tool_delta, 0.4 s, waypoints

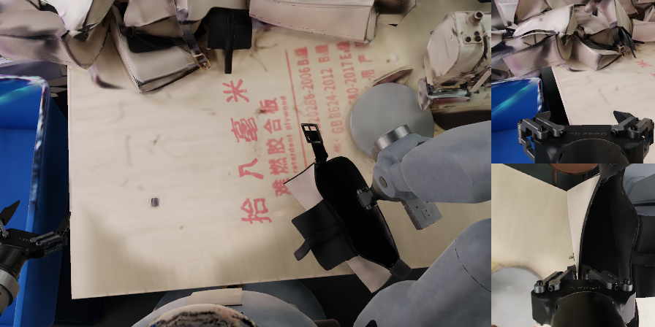R 244 1116 195, 0 100 0, -88 0 -47, 9. L -386 1102 179, 18 60 78, 98 -1 -21, 102. Camera 1264, 0 97 23, 100 0 0

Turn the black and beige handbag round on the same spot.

R486497501500500454491
